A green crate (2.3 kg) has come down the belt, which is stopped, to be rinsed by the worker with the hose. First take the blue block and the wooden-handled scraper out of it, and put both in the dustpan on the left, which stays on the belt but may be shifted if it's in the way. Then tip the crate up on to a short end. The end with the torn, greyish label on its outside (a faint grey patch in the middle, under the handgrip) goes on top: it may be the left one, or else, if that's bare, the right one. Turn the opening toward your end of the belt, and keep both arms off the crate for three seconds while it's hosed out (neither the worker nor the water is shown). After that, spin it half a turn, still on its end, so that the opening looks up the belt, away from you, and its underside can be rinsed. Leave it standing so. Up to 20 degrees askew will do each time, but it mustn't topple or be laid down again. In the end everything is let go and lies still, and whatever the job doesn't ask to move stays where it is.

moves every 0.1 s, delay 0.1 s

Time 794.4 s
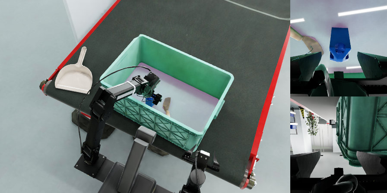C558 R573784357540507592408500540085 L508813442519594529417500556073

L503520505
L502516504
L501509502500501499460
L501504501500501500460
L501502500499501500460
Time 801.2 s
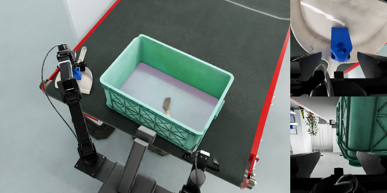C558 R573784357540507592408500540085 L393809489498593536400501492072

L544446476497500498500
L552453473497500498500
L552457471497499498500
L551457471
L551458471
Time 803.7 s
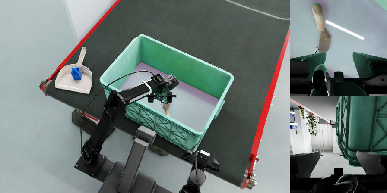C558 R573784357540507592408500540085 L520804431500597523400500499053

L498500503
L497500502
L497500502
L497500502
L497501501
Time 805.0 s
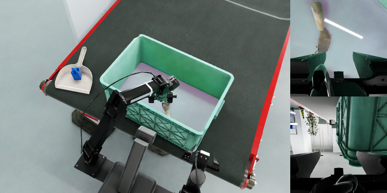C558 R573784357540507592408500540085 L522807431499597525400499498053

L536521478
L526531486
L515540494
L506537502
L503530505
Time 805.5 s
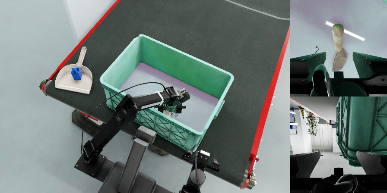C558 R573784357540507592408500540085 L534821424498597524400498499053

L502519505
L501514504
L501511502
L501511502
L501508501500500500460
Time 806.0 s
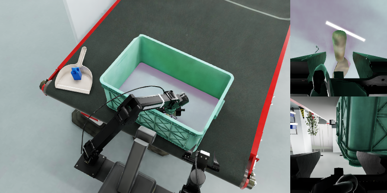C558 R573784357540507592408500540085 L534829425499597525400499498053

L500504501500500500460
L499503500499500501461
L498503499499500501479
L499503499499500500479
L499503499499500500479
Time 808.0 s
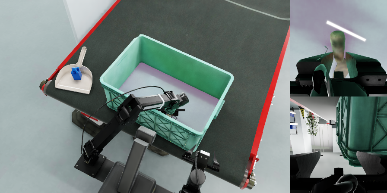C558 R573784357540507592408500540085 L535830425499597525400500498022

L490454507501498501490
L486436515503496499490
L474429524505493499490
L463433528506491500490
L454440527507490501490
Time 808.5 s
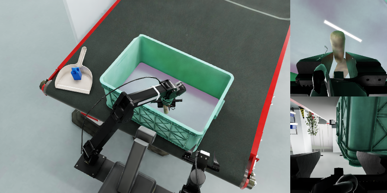C558 R573784357540507592408500540085 L526811430497597523400499491022

L451441527507489501490
L450441525508489500490
L449442523508489500490
L447442522509488500490
L446444521509488500490
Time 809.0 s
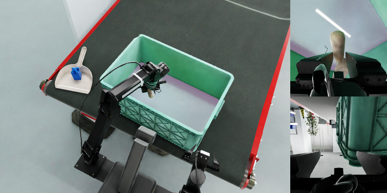C558 R573784357540507592408500540085 L503788442491596528404499472022

L443447520509487500490
L442449520509487499490
L439454521508487498490
L436458521507486497490
L434466520505486496490
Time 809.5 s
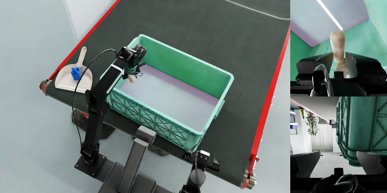C558 R573784357540507592408500540085 L475768451486593533413504451022

L434472519505486495490
L433481518504485495490
L433487517503485495490
L435500516501484496490
L437511516500483497490
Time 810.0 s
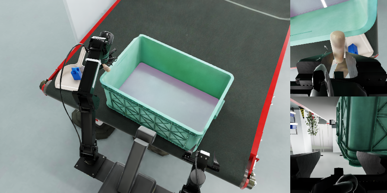C558 R573784357540507592408500540085 L442763460484594530430511429022

L444525517499482498490
L449533517498481499490
L455542517498481500490
L460546517498482500490
L463549516499482501490
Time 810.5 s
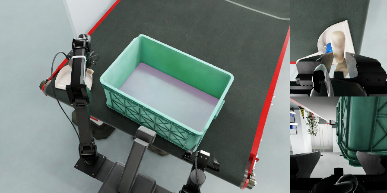C558 R573784357540507592408500540085 L416783466481597514455504411022

L464551514500482502490
L468551512500484503490
L471549512500486504490
L479536515501491504490
L486524517503495504490
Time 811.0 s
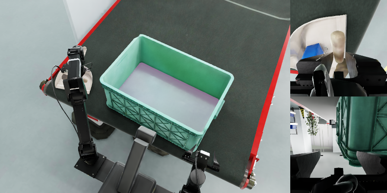C558 R573784357540507592408500540085 L401812469479598501479497402022

L493505514504498504490
L496493510504499504490
L497488507504499504490
L498489505503500503490
L498489505503500503490
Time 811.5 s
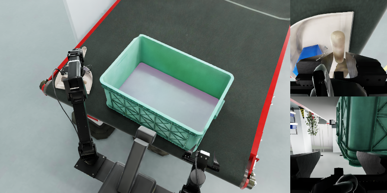C558 R573784357540507592408500540085 L399818472478598501482497402022

L498489505503500503490
L498490504503500503490
L499493503
L499497502
hold
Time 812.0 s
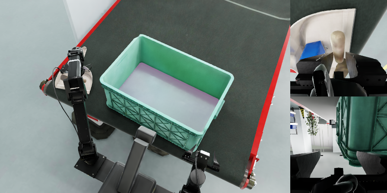C558 R573784357540507592408500540085 L398816473476597504482499402022

hold
L499513503
L498526506
L498535507
L499535506
L499525505
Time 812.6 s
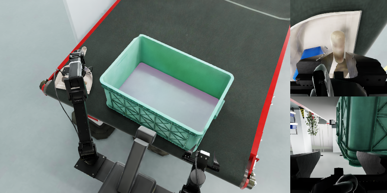C558 R573784357540507592408500540085 L398825474475597503482499402022

L499518504
L500509502500500499519
L500506500499500499519
L499506499499500499515
L499508497
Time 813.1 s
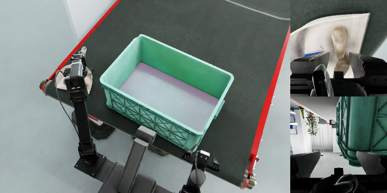C558 R573784357540507592408500540085 L398828477475597505481500402038

L499508497
L499508497
L499508497
L499507497
L498506497
L498506497
L498506497
L498506497
L498506497
L498506497
L498506497
L498506497
L498506497
R509497496500504500500 L502492497
R518495491500509500500 L505478496
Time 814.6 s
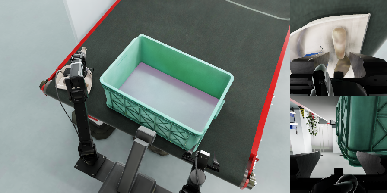C558 R573784357540507591408500540085 L398828477475597505481500402039

R526491485501514499500 L515455493500508498500
R531489482501516499500 L525435493502515496500
R533489478500518499500 L533428492505525494500
R530488477501518499500 L537435486505530493500
R523490480501514499500 L538444482505533493500
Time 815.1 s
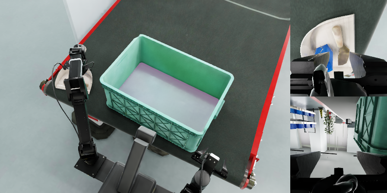C558 R586779349561506579421501561085 L406807473482598511463504407039

R519493483500512500500 L537448481506533494500
R510496491500506500500 L537450479508533494500
R504499497 L537452479509533494500
L537452479511534494500
L538454479511534494500
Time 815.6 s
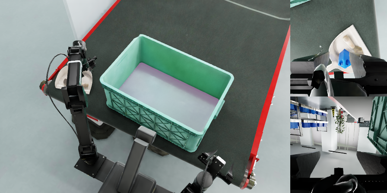C558 R592777344570506571429501570085 L421784464500597526425518436039

L540456478511533494500
L541458476512533494500
L543463474512533494507
L544466474511533494507
L546473473510534494507
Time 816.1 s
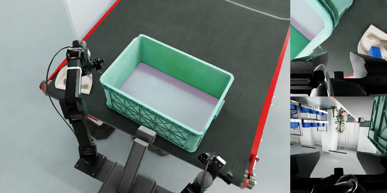C558 R592777344571505571429501571085 L437767454524590536407531482043

L547478471510534495500
L549482469511534495506
L549485468511534495505
L550488467511534494507
L549490467510534494505
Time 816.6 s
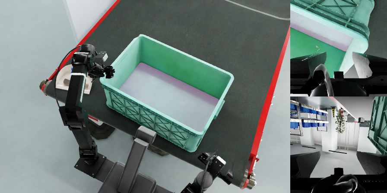C558 R592777344571505571429501571085 L457761441546584529413536533053

L550491466511534493505
L550491464511534493500
L551490464512534493500
L550491464512533492500
L549491464511533492500
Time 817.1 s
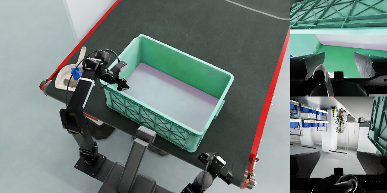C558 R592777344571505571429501571085 L479761426561578511444534575058

L548491464511533492500
L548491465512533492500
L548491466512532492500
L548491466511532492500
L547490466511533492500
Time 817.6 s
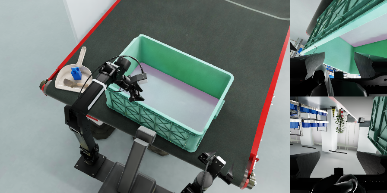C558 R592777344571505571429501571085 L501762412566574489489524597058

L547492464511533492500
L546494461511532492500
L546496457509530492500
L546497457508529492500
L539499465505520493500
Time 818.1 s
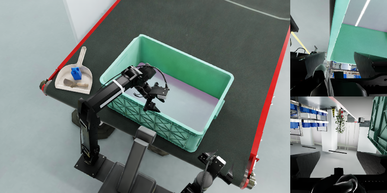C558 R592777344571505571429501571085 L524764396560574469538508592058

L531500472503511494500
L517495484501504495500
L507493492500501496500
L501492496499501497500
L501492496
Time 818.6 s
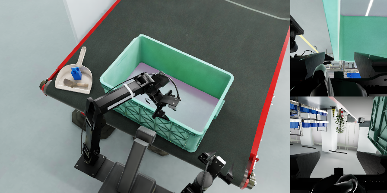C558 R592777344571505571429501571085 L534767389558573464550503587058

L501491495499501497500
L501491494499501497500
L501491495499501497500
L501495496
L501498498
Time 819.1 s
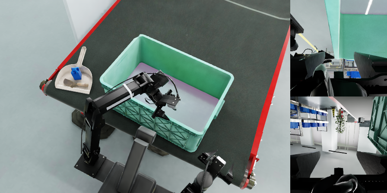C558 R592777344571505571429501571085 L534765388559572464550502587058

L500498499
L500499499
hold
L507509495
L514518490
L521526486
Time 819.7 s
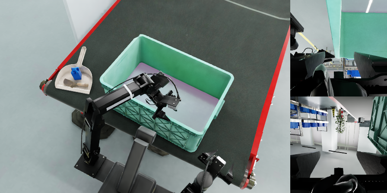C558 R592777344571505571429501571085 L535766386560571463551503586058

L524529486
L522527489
L519523492
L514518496
L511515498
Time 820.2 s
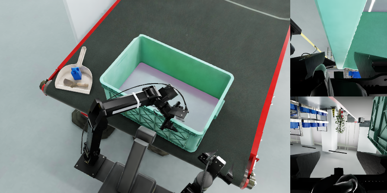C558 R592777344571505571429501571085 L544778379559571462551503586058

L506509500502499501460
L503505502502499501460
L500503503501499501460
L500502503501499500474
L499502500500500501483
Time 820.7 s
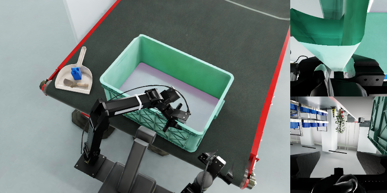C558 R592777344571505571429501571085 L547780379560571463551502586017

L499502500500500501483
L499502500500500501483
L499502500
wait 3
L498496502500500500490
L497490503499500498490
L495481506498499497490
L494472509497498496490
L494459514496497494490
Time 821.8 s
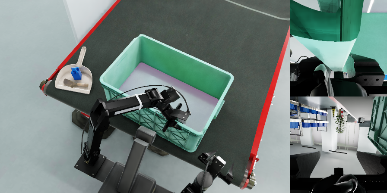C558 R592777344571505571429501571085 L546780379559572463552502585017

L497448519496494491490
L499442523497493489490
L502438527498492487490
L503435530498491485490
L503437531498492485490
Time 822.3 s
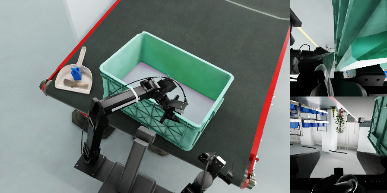C558 R592777344571505571429501571085 L543766384561568460548508587019

L499437532498492484490
L494436533498492483490
L490437533499492483490
L488440533499492484490
L487442534499492484490
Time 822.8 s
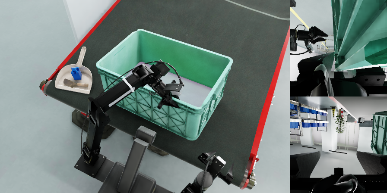C558 R592777344571505571429501571085 L540748393572556459544509589019

L486444534499492485490
L486445536499491485490
L485447536499490485490
L484448537499490485490
L484450538499489485490
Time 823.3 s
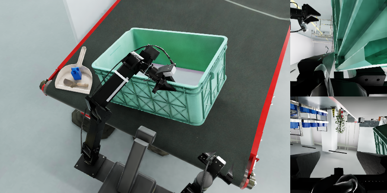C558 R592777344571505571429501571085 L536730405583540462538510592019

L484454537500489487490
L485458535500489488490
L487464532501490489490
L488468529502490490490
L490476522503492493490
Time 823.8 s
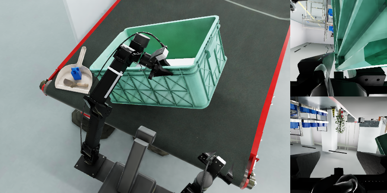C558 R592777344571505571429501571085 L532717416591526468530511595019

L491482516503494495490
L492486513504495497490
L493487512504495497490
L492487511504495497490
L492487511504495497490
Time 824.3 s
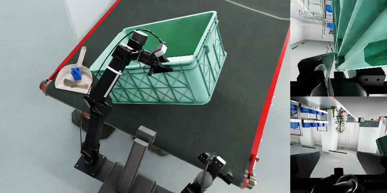C558 R592777344571505571429501571085 L532715418592523470528511595019

L494489510504495497490
L496492507504496498490
L498495505505496499490
L499497504505497500490
L499498504504497500490
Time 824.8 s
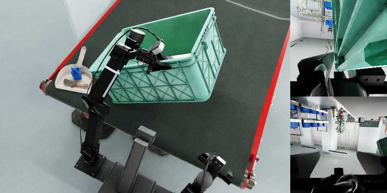C558 R592777344571505571429501571085 L530713420593521471527511596019

L499498504504497500490
L500499504503497500490
L500499503503498501490
L500500503503498501490
hold
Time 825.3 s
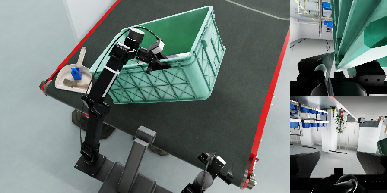C558 R592777344571505571429501571085 L530712420594522474525509597019

L501502500
L501501500
L501501500
hold
hold
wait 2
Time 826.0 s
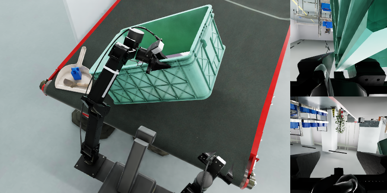C558 R592777344571505571429501571085 L529712420594523475524508597020

L502505496501502501490
L504509492501503502490
L506515485502505504490
L506518482503506505490
L507523477503507506490
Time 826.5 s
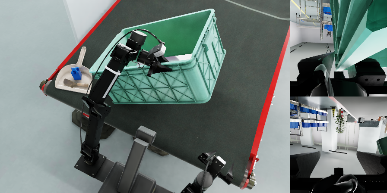C558 R592777344571505571429501571085 L531715417592527472527507596020

L508526474504507507490
L509528473504507507490
L509528474504507507490
L506516482502505504490
L506516483502504504490
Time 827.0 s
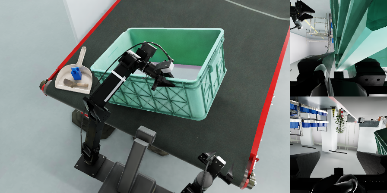C558 R592777344571505571429501571085 L536729406584542466535506594020

L508519481502504504490
L507515484502504503490
L508517483502503503490
L509519482502503503490
L508513485502503502490
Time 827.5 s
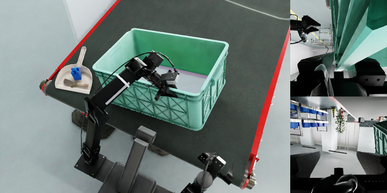C558 R592777344571505571429501571085 L539740399578551465539504592020

L509515485502503502490
L511518484502503503490
L510513487
L508515485501503501490
L507518483501503501490
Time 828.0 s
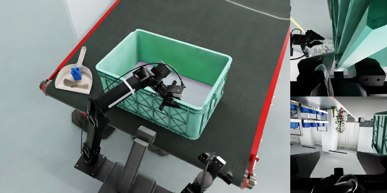C558 R592777344571505571429501571085 L542752392571561465542504591020

L506511486
L505513484499504499490
L504516482499504499490
L505510484498504498490
L505512482498505498490
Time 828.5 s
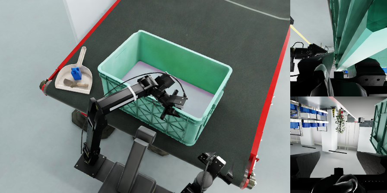C558 R592777344571505571429501571085 L543765387565569466545502589020

L506514480497505497490
L506510482497505497490
L507508483497505497490
L506508483496505498490
L506509482496505498490
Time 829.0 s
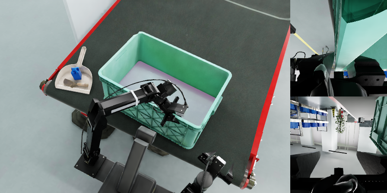C558 R592777344571505571429501571085 L544774384561572467547500588018

L505504484495504498490
L505503484495504498490
L505503485494504499490
L505503484494504499490
L505503484494503499490
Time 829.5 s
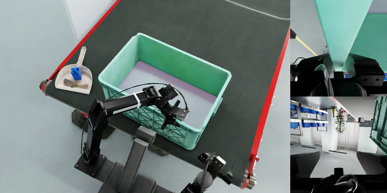C558 R592777344571505571429501571085 L545779383560573468549499587018

L505503484494503499490
L506505484494503499490
L507508483495503500490
L507508483495503500490
L506507484495503500514
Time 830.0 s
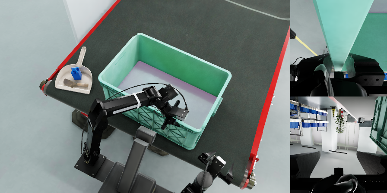C558 R592777344571505571429501571085 L545779383560573468548499587018

L506507484495503500500
L506507483494503500540
L502508480491504502530
L498509476489505504517
L493509474488505505500
